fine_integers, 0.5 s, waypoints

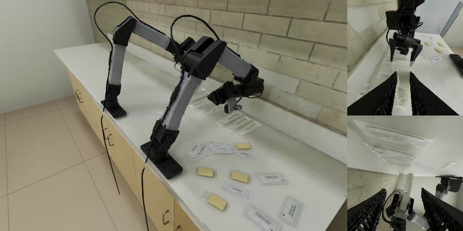R 390 -127 124, 8 87 -48, -98 -3 -22, 74. L 376 -48 184, 6 -91 -41, -100 -9 5, 27. Camera -274 -681 562, 50 66 -56, 80 -60 0
38966,-12729,12383,-16447,14016,7382,7368,37605,-4835,18356,16011,-14243,9861,2697

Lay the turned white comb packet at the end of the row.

38989,-9792,15606,-15048,14233,8084,7405,38051,-5821,21777,12465,-15094,11889,2156
